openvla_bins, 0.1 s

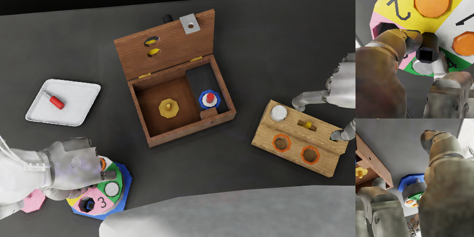R 254 0 715, -12 38 92, 72 67 -19, 61, tips -55 -63 199, -54 -134 198, -22 -77 97, -3 -81 91, 17 -86 82. L -169 127 796, -6 31 95, 83 -52 22, 18, tips -41 88 192, -40 114 193, -17 81 98, 1 83 91, 21 85 83. Camera 899, 0 -27 -96

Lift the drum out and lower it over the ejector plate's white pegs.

128 128 128 128 128 128 158 128 128 128 128 128 128 128 128 128 128 128 128 128 128 128 128 129 131 128 128 128 0 128 128 128 128 128 128 128 128 128 128 128 128 128 128 128
